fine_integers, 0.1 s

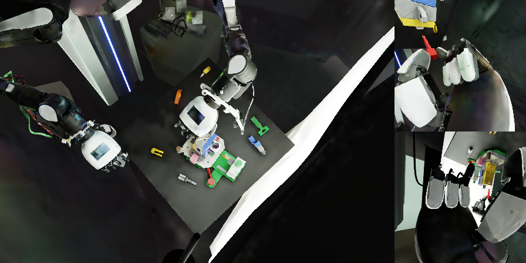R 333 -268 177, 8 69 -72, -98 20 8, 55, tips 35 114 71, 39 35 78, 22 74 5, 36 74 -9, 47 74 -25. L 470 -49 238, -52 -4 -86, 16 -99 -5, 13, tips 43 -91 73, 42 -49 75, 28 -73 16, 41 -70 3, 56 -67 -11. Camera 691 -271 1244, -19 19 -96, 70 71 0
33343,-26824,17691,-15539,19633,7178,5464,3458,11437,7122,3894,3489,7773,2169,7423,482,3618,7367,-933,4712,7402,-2497,46995,-4855,23825,-30082,-2662,8440,1289,4347,-9052,7256,4224,-4873,7522,2787,-7273,1641,4133,-7017,271,5575,-6740,-1148

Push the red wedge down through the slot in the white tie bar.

33324,-26837,17685,-15552,19625,7177,5997,3467,11374,7122,3900,3552,7761,2169,7423,481,3618,7367,-933,4710,7401,-2498,47007,-5806,21538,-29680,-3004,8650,0,4349,-9056,7256,4224,-4871,7523,2788,-7273,1642,4133,-7017,272,5579,-6740,-1144
